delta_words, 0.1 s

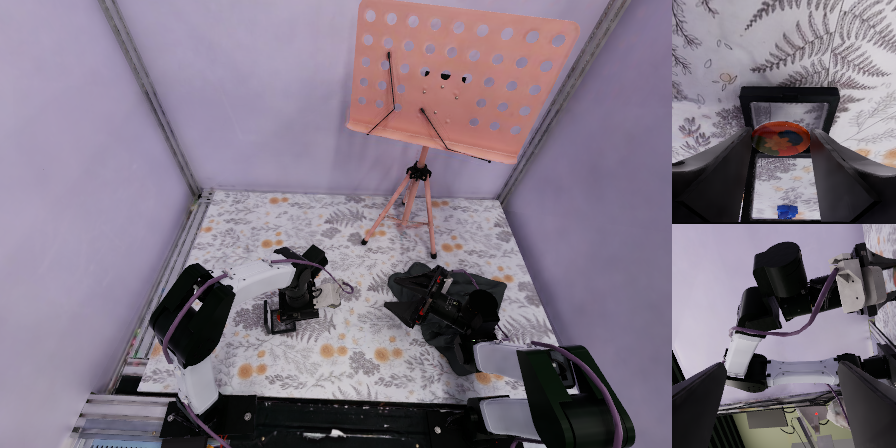R 149 679 353, -83 1 55, -14 96 -24, 84. L -124 841 369, 1 100 1, 17 1 -99, 42. Camera 875, 1 77 64, 100 -1 0

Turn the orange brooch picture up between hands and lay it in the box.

R right 0 open 1 L left 7 down 9 near 7 tipnear 1 tipleft 1 close 42
